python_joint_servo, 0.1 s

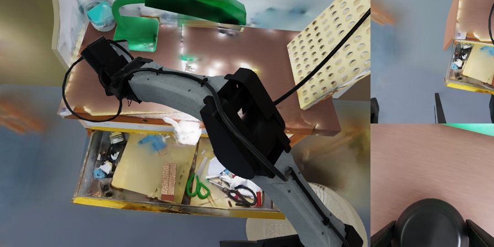R joints 44 149 122 -24 24 27, 504 82 16, 69 11 -71, 15 -99 0, 58. L joints 13 76 98 -84 7 12, 272 354 308, 47 -1 -88, -1 -100 1, 98. Camera 67 -9 545, 45 -12 -89, -13 -99 7
right.servo_j([0.767, 2.606, 2.126, -0.414, 0.417, 0.468])
right.gripper.move(0.058)
left.servo_j([0.232, 1.334, 1.707, -1.469, 0.119, 0.208])
left.gripper.move(0.098)

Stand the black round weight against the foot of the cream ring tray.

right.servo_j([0.767, 2.595, 2.126, -0.435, 0.417, 0.471])
right.gripper.move(0.018)
